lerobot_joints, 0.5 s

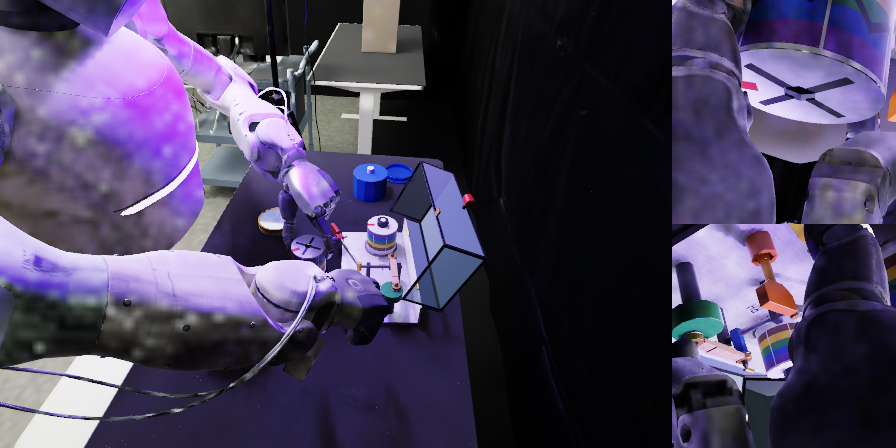R joints 104 -50 -39 90 -86 -8 8, 479 -149 124, -2 28 -96, -93 -36 -9, 78, tips -59 -48 196, -59 -144 202, -27 -77 97, -7 -80 92, 12 -87 82. L joints 38 -44 31 113 -124 22 -20, 383 29 103, 3 -28 -96, 97 -22 9, 65, tips -54 56 191, -56 139 198, -27 81 97, -7 82 90, 12 88 79. Camera 516 -567 653, -10 77 -63, 99 13 0
{"right_j1.pos": 104.5, "right_j2.pos": -49.8, "right_j3.pos": -38.9, "right_j4.pos": 90.1, "right_j5.pos": -86.5, "right_j6.pos": -8.2, "right_j7.pos": 7.5, "right_grip.pos": 83, "right_thumb_x.pos": -59.3, "right_thumb_y.pos": -48.4, "right_thumb_z.pos": 196.0, "right_index_x.pos": -58.6, "right_index_y.pos": -143.6, "right_index_z.pos": 201.6, "right_middle_x.pos": -27.5, "right_middle_y.pos": -77.4, "right_middle_z.pos": 97.5, "right_ring_x.pos": -7.3, "right_ring_y.pos": -79.9, "right_ring_z.pos": 92.3, "right_little_x.pos": 11.9, "right_little_y.pos": -86.8, "right_little_z.pos": 81.9, "left_j1.pos": 37.8, "left_j2.pos": -43.6, "left_j3.pos": 31.1, "left_j4.pos": 112.6, "left_j5.pos": -124.2, "left_j6.pos": 21.6, "left_j7.pos": -20.3, "left_grip.pos": 69, "left_thumb_x.pos": -54.3, "left_thumb_y.pos": 56.2, "left_thumb_z.pos": 191.2, "left_index_x.pos": -55.6, "left_index_y.pos": 139.2, "left_index_z.pos": 197.8, "left_middle_x.pos": -26.6, "left_middle_y.pos": 80.9, "left_middle_z.pos": 96.5, "left_ring_x.pos": -7.1, "left_ring_y.pos": 82.1, "left_ring_z.pos": 89.6, "left_little_x.pos": 12.1, "left_little_y.pos": 88.3, "left_little_z.pos": 79.1}

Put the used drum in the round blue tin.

{"right_j1.pos": 104.5, "right_j2.pos": -49.8, "right_j3.pos": -38.9, "right_j4.pos": 90.1, "right_j5.pos": -86.5, "right_j6.pos": -8.2, "right_j7.pos": 7.5, "right_grip.pos": 85, "right_thumb_x.pos": -59.2, "right_thumb_y.pos": -48.8, "right_thumb_z.pos": 196.1, "right_index_x.pos": -58.4, "right_index_y.pos": -143.1, "right_index_z.pos": 201.7, "right_middle_x.pos": -27.5, "right_middle_y.pos": -77.4, "right_middle_z.pos": 97.4, "right_ring_x.pos": -7.3, "right_ring_y.pos": -79.9, "right_ring_z.pos": 92.3, "right_little_x.pos": 11.9, "right_little_y.pos": -86.8, "right_little_z.pos": 81.9, "left_j1.pos": 42.7, "left_j2.pos": -54.1, "left_j3.pos": 41.6, "left_j4.pos": 110.2, "left_j5.pos": -114.5, "left_j6.pos": 26.6, "left_j7.pos": -15.7, "left_grip.pos": 53, "left_thumb_x.pos": -54.5, "left_thumb_y.pos": 55.6, "left_thumb_z.pos": 191.2, "left_index_x.pos": -55.2, "left_index_y.pos": 138.4, "left_index_z.pos": 197.9, "left_middle_x.pos": -26.6, "left_middle_y.pos": 80.9, "left_middle_z.pos": 96.5, "left_ring_x.pos": -7.1, "left_ring_y.pos": 82.1, "left_ring_z.pos": 89.6, "left_little_x.pos": 12.1, "left_little_y.pos": 88.3, "left_little_z.pos": 79.1}
